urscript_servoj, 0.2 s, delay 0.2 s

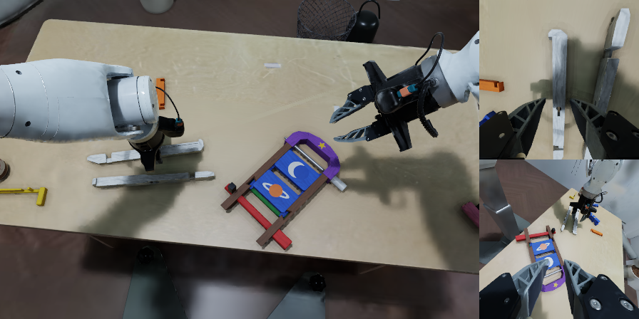R joints 12 -53 -37 -50 62 -41 78, 505 -186 219, -14 66 -74, 82 50 29, 24. L joints -15 -71 60 -78 -80 33 -20, 495 187 29, 15 5 -99, -94 -31 -16, 39. Camera 181 -62 745, 41 7 -91, 17 -99 0
servoj([0.2066, -0.9177, -0.6479, -0.8755, 1.0843, -0.7211, 1.3675]) # right
rq_move(178) # right
servoj([-0.2547, -1.2368, 1.0483, -1.3545, -1.3912, 0.5729, -0.3479]) # left
rq_move(128) # left

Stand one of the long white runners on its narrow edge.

rq_move(176) # right
servoj([-0.2269, -1.2425, 1.0497, -1.3354, -1.3834, 0.5553, -0.3333]) # left
rq_move(255) # left
